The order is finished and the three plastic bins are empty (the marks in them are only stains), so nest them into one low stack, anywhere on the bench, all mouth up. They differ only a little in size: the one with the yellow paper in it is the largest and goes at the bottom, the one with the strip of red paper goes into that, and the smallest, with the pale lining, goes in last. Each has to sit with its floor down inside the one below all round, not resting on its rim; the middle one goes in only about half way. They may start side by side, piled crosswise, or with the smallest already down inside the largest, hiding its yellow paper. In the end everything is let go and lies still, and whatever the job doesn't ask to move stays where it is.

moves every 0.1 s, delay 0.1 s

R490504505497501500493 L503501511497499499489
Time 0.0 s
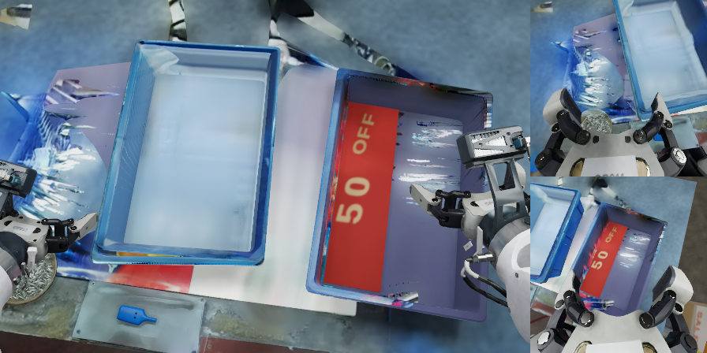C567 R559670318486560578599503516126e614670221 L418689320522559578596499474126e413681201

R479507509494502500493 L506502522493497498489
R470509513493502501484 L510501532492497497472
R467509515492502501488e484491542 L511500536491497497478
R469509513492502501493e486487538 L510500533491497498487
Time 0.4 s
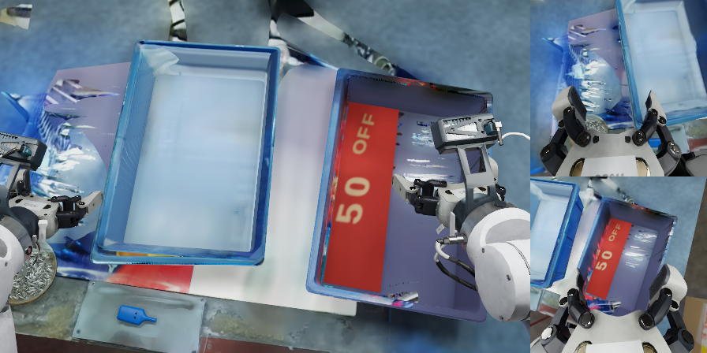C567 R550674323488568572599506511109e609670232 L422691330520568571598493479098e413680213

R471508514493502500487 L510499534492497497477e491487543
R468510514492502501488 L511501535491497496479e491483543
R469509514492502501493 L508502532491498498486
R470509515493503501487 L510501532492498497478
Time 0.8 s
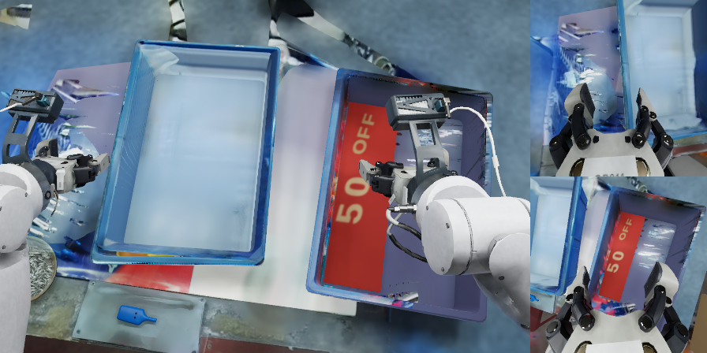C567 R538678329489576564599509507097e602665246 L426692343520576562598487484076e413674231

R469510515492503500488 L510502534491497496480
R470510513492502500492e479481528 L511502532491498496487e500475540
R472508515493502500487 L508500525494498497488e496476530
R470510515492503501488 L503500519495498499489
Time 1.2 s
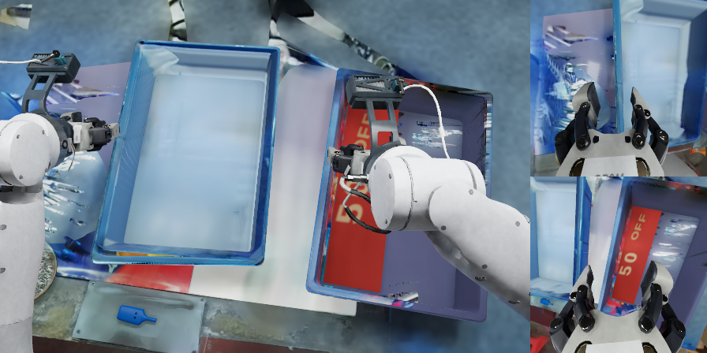C567 R528682334490581557599510502083e595659256 L430692353522581555598481489054e415668244

R470510513492503502493 L503501516495499499493
R471510514492502502487 L503500510
R469511514491502502488 L501500503
R470510514492502502492e468486515 Le489495498
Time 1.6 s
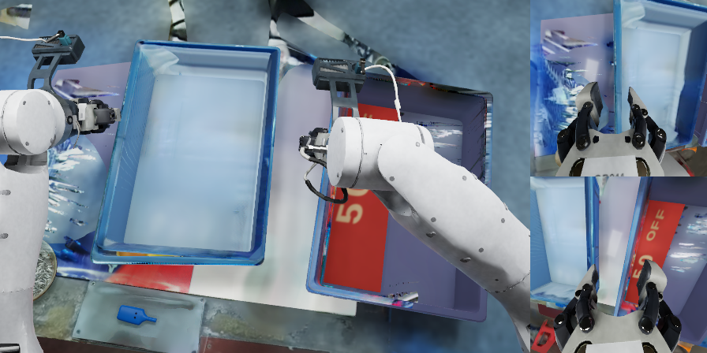C567 R516686340489587548599514497067e582656264 L431692359522583551597479492046e415663251

R473508513493502502488e471484513 Le487495497
R480507513495503500489 L497501500
R481506509495502501493
R484506507496501501500
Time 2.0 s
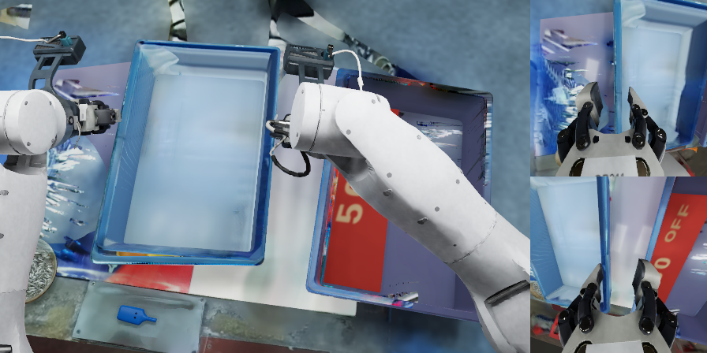C567 R506690345488591540599516493052e571652269 L431693358522583551598480491046e413661250

R488503506497501501500
R490502505497501501494 Le487494497
R491501505498501501494e491489504 Le486493497
R493501504e494489504 L497501499
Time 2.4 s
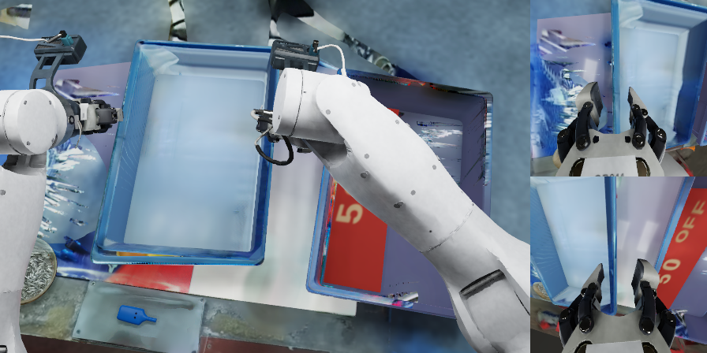C567 R501692347487593535598517491048e564650270 L432692359523583551597479491046e411660250

R496501504499501499500
R494501503
R493501503498500501500
R494501502 Le489494498
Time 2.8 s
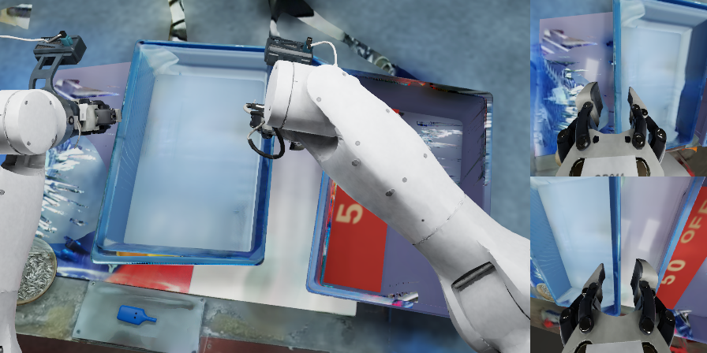C567 R499693349487593533598517490046e561647272 L432693358522583551597479491046e409659250

R497500502 Le490494498
R498499501 L498500500
R498498500
R498498500
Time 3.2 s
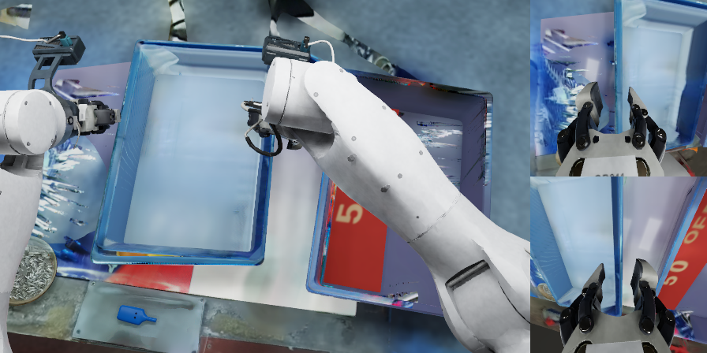C567 R498693349487594533598517489046e560647272 L431693358522583551598480491046e408658250

R498498500
hold
hold
hold
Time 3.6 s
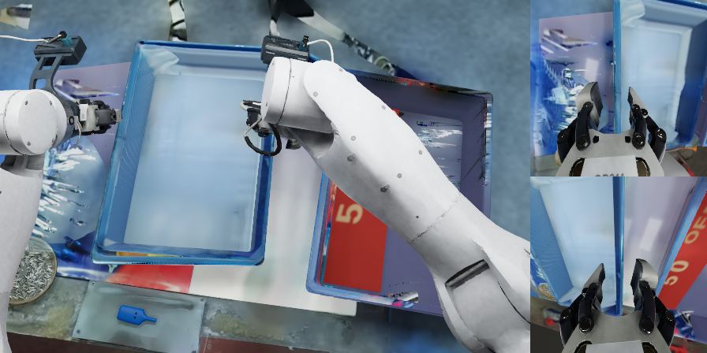C567 R498693349487594533598518490046e559647271 L432693358522583551597479491046e407659250

hold
R499511499 L502511498
R498523498 L504522497
R497529496 L505529496
R497526496 L505526497
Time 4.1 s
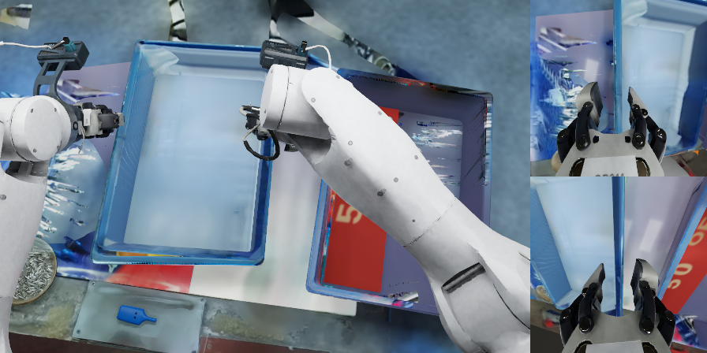C567 R497697350487593534598518490046e559649271 L432697358522583552598479492046e408660249

R497520498 L504521497
R498516498 L504517498
R499513498 L503515498
R499511498 L502512499
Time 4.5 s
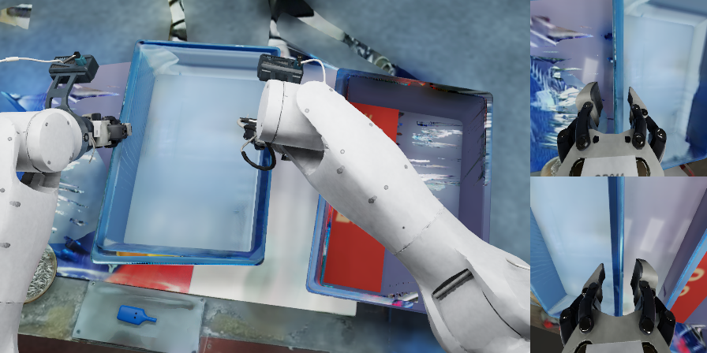C567 R496704349487593533598518490046e557652269 L433704358522583551597479492046e409662248

R499510499 L502511499
R499509499 L503509499
R499509499 L503509498
R499509498 L502510498
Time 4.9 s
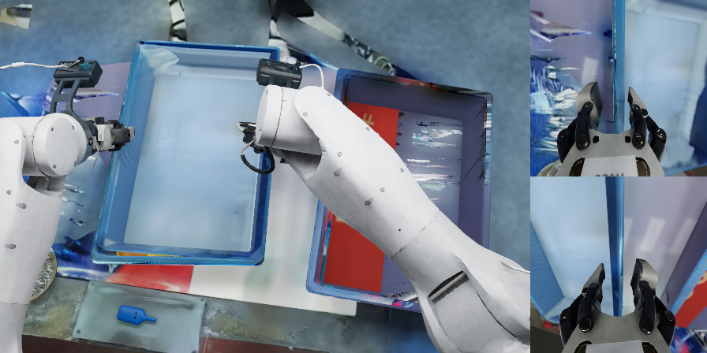C567 R496708349487593533598518490046e556654269 L434707358522583551597479492046e410662247

R499508498 L502509498
R499505498 L502506499
R499503499 L501503499
L501502499
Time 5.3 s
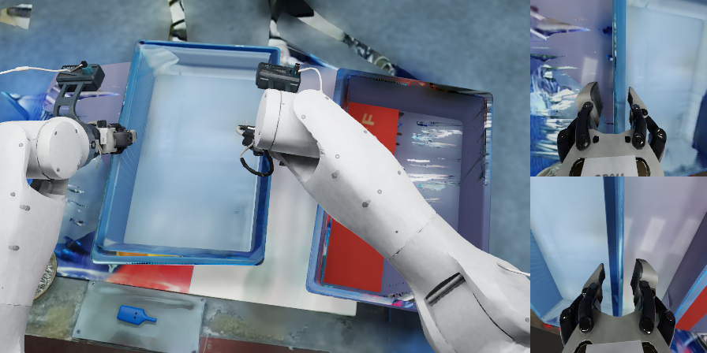C567 R496709349487593533598518490046e556654268 L434709358522583551597479492046e410663247

hold
hold
hold
R507501499 L494501500
R513500498 L487501500
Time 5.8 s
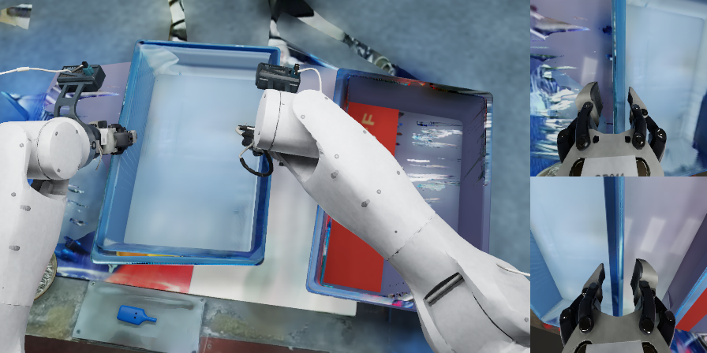C567 R496709349487593533598518490046e556655268 L434710357522583551597479491046e410663247

R515500499 L485500501
R511501499 L487498502
R508501499 L487498502
R509502500 L486498501
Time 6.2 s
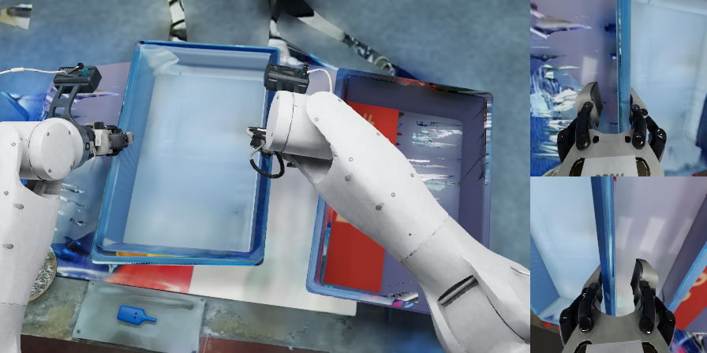C567 R499709348485593533598519491047e560656268 L432710357524583550597478489046e409662247

R509498501 L486494501
R509494502 L487490502
R509487503 L487482502
R509480504 L487476503501497501500
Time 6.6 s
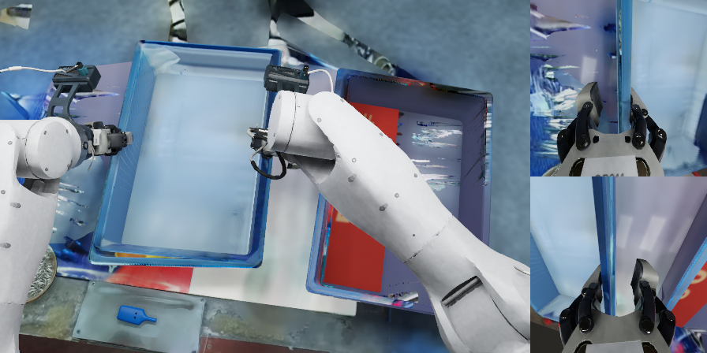C567 R499707347485594532598519491047e561655268 L432708357524584549597478489047e409662247

R509474506 L487470504502497501500
R509472506 L487468503502498501500
R509474506 L487470503
R509478506 L487473503501497501500
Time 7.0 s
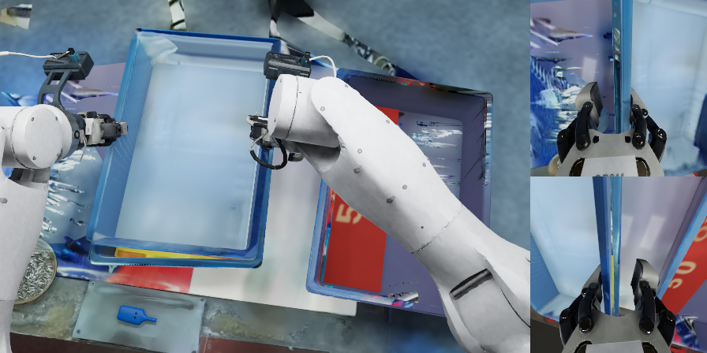C567 R498697347484594531598519491047e562651270 L432698357525583550597478489047e407660248

R509487506 L487483503501497501500
R509495507 L487491503501497501500
R510500505 L487496502501497501500
R510501505 L487497502
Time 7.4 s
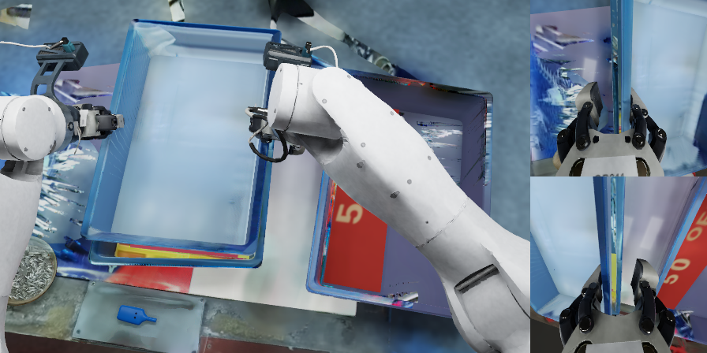C567 R498693347484593532598519491047e563649271 L432695357525583550597478489047e407659249

R510500505 L488497502
R509501505 L487497502
R509501505 L487497502e494495500
R509500505 L487497502
R509501505 L492496502500498502479
R509501505 L496496502500498502479
R509500505 L499497502501497502467
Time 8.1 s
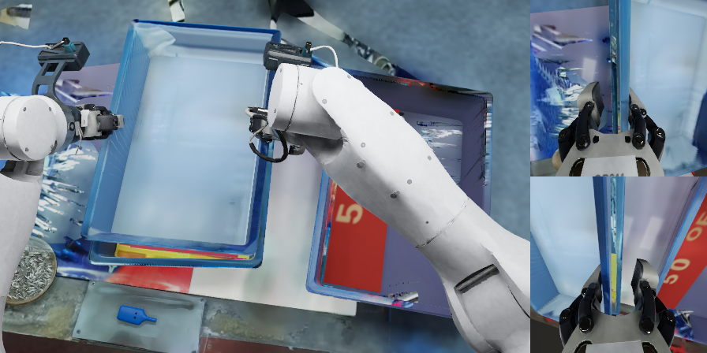C567 R498693347484593532598519491048e563649271 L433695357525583549597477489037e406658249

R510501505 L500498502501497502476
R510501505 L499498501501498502478
R509501505e505492503 L498498501501498502489e493495500
R507501505e503491503 L495498501e492493500
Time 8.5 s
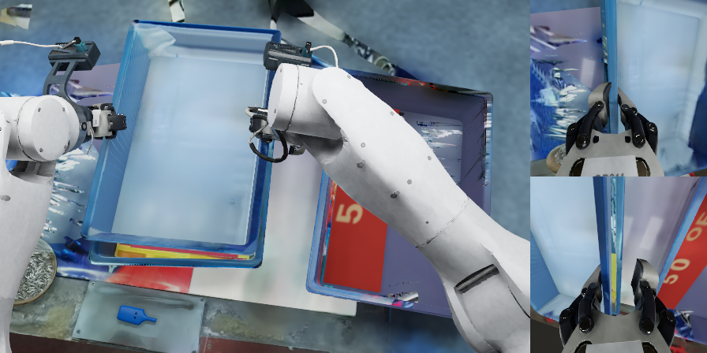C567 R499693347484593532598519491048e563648271 L437694357524583550597478489005e407659249

R503499505 L495497502
R499499505 L495496503
R497499504 L496496503
R496499503 L498496502
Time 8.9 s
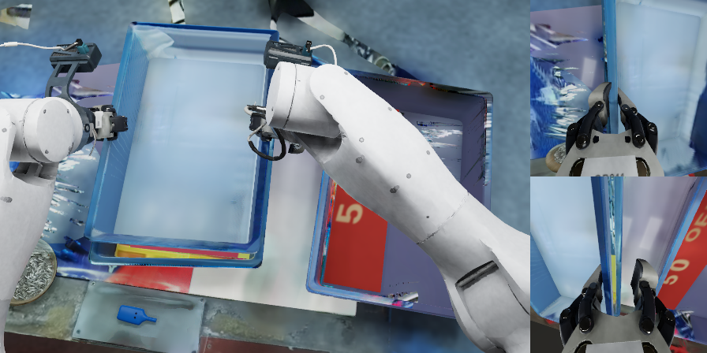C567 R498694348486594532598518490046e562646272 L436695357522584550597480491005e405658249

R498499502 L499495502
L499495502e495494501
L499495502e495494501
L499494503
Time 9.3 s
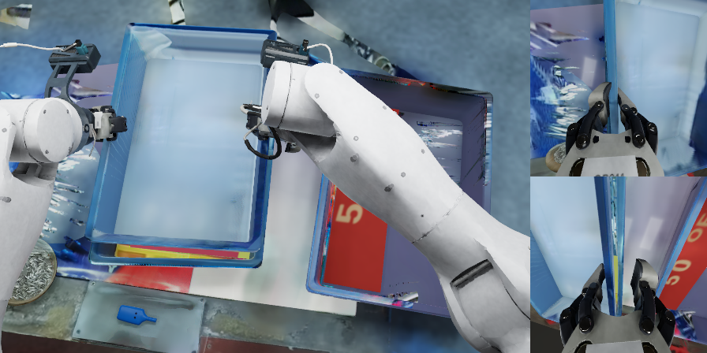C567 R498694348486594532598518490046e561646272 L436695356522584550597480491005e405657249

L501496502
L501497501
L501498501
hold
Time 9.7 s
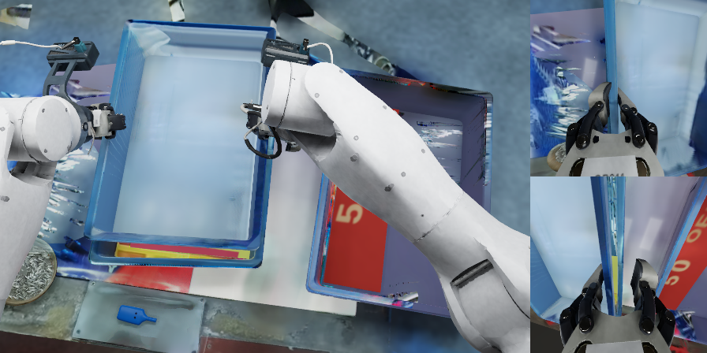C567 R498694349486594533598518490046e561646272 L436694357522583551597480491005e404657249

hold
hold
hold
hold
R500500500500500500482
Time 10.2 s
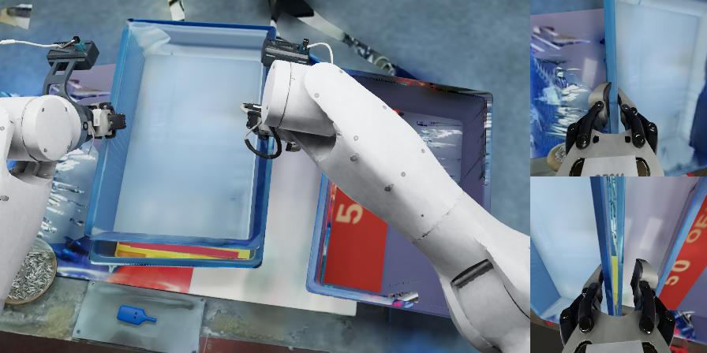C567 R498694349486594533598518490046e561646272 L436694357522583551597480491005e404657249

R500500500500500500482
R500500500500500500488
L497501500
L497501500
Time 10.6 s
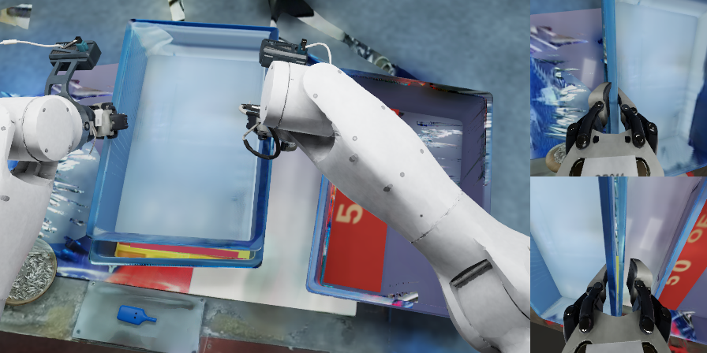C567 R497693348486593533598518490029e561646272 L437694357523583551597479490005e404657249

L497501500
L496501500
R504488501500501499517 L496501500
R505476500500501499517 L497501500
R508466501500500500511 L497501500
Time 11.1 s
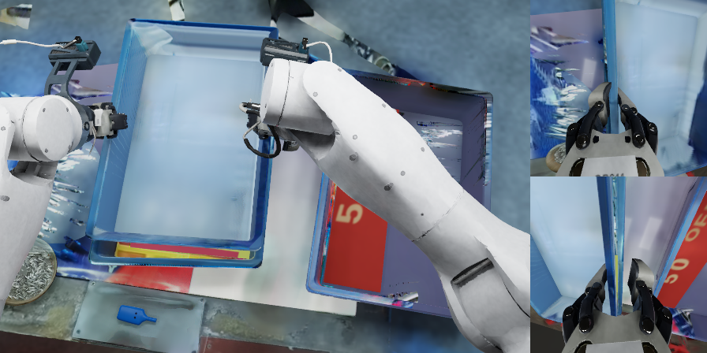C567 R499689348487594532598517489044e562643273 L436694357522583551598480491005e404657249

R509464499
R510466499
R519480496500500501500e526485502 L500492500
R530494492499501501500e534498498 L499484500e493489504
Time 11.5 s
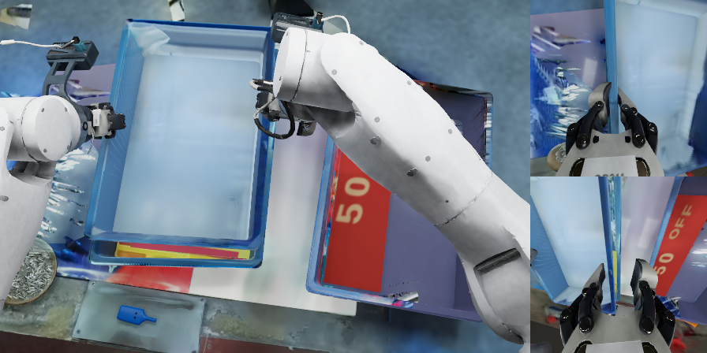C567 R502678348486594532598518490045e566638274 L436694357522583551598480491005e404656249

R536501494 L499478502e491486504
R530504489498500502500 L495473503
R531507489498500502500 L494469502
R532509490498501501500 L492466503
